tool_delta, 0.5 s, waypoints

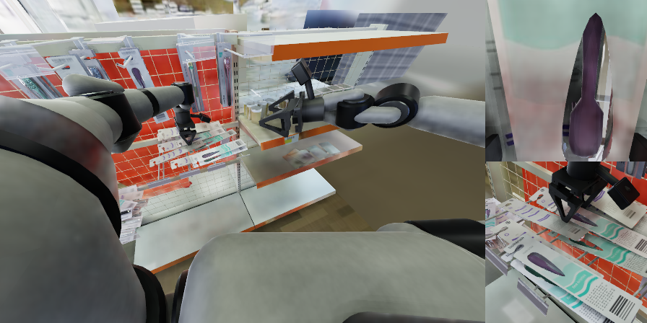R 71 199 372, -88 31 36, 38 0 93, 89. L -251 403 528, -9 99 -9, 49 -3 -87, 62. Base. Camera 1222, 0 72 69, 100 0 0

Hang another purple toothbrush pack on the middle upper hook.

R500500500500500500500 L499501501500499500489 B500500500
